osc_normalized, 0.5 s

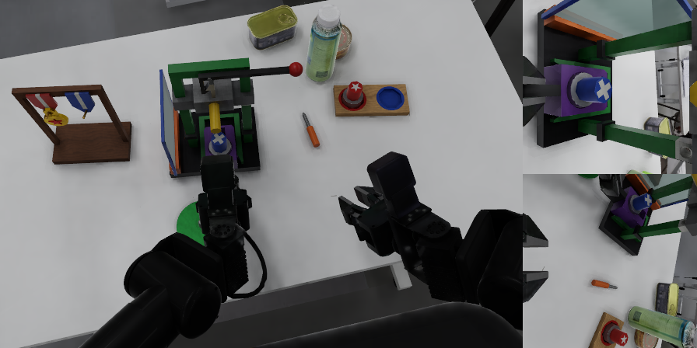R 394 -162 122, 67 28 -69, 40 -92 1, 25. L 494 44 50, 82 -5 -58, -6 -100 0, 12. Camera 136 32 900, 39 -6 -92, -16 -99 0

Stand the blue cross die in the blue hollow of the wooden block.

[0.119, 0.434, 0.048, -0.030, 0.068, 0.321, 0.19, -0.256, 0.017, 0.003, 0.000, 0.000, 0.000, 1.00]
